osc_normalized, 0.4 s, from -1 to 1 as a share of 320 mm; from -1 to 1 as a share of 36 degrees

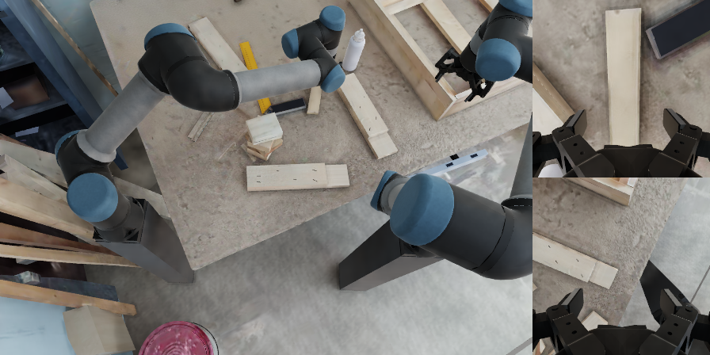R 325 -472 318, 0 1 -100, -66 -75 0, 85. L 546 -148 48, 0 0 -100, 14 99 0, 85. Camera -309 20 1135, 39 0 -92, 5 -100 2

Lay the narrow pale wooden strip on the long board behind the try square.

[0.000, 0.000, 0.000, 0.000, 0.000, 0.000, -1.00, 0.002, 0.000, -0.013, 0.000, 0.000, 0.000, -0.45]
